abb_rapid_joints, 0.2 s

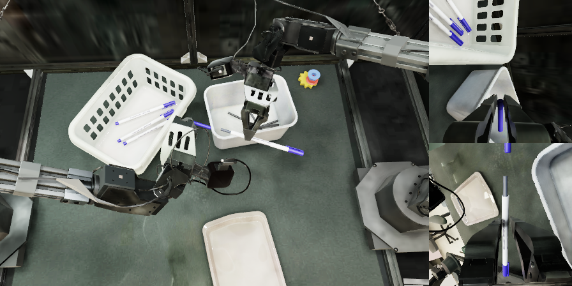R joints -40 11 12 34 78 -30, 138 -117 156, -52 27 -81, 77 -28 -58, 8. L joints -3 21 14 74 62 -22, 170 7 151, 82 -29 -50, 45 -21 87, 6. Camera -154 -27 796, 40 -2 -92, -5 -100 1
T_ROB_R: MoveAbsJ [-39.7,11.0,11.5,34.4,77.7,-29.5], vmax, fine, tool0;
T_ROB_R: g_MoveTo 7.7;
T_ROB_L: MoveAbsJ [-3.2,21.3,13.6,74.1,62.2,-22.3], vmax, fine, tool0;
T_ROB_L: g_MoveTo 6.3;

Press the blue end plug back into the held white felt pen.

T_ROB_R: g_MoveTo 0.0;
T_ROB_L: MoveAbsJ [-3.7,22.3,10.7,73.6,63.2,-21.8], vmax, fine, tool0;
T_ROB_L: g_MoveTo 0.0;
